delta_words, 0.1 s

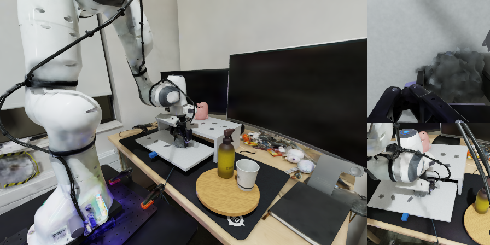R -32 384 749, 0 100 2, -71 -2 70, 75. Camera 449, -2 33 94, 100 5 0

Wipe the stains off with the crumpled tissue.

R right 17 down 12 near 26 tipnear 1 cw 1 close 40
